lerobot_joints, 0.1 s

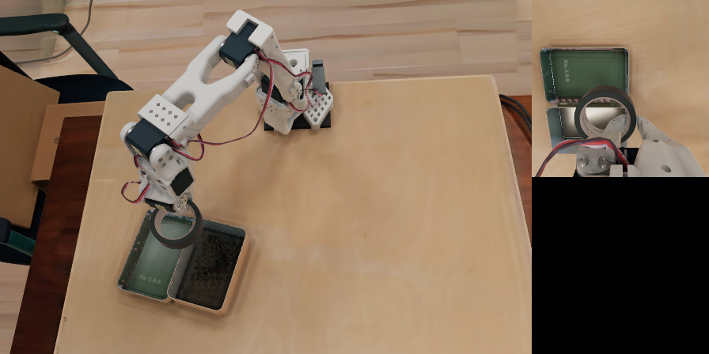R joints 38 11 -12 89 25, 139 179 79, 2 0 -100, -27 -96 -1, 9. Camera -34 407 637, 11 -43 -89, -99 -1 -12
{"j1.pos": 38.4, "j2.pos": 11.4, "j3.pos": -11.9, "j4.pos": 88.9, "j5.pos": 25.1, "grip.pos": 8}

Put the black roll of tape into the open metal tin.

{"j1.pos": 34.0, "j2.pos": 15.9, "j3.pos": -17.3, "j4.pos": 90.2, "j5.pos": 20.9, "grip.pos": 0}
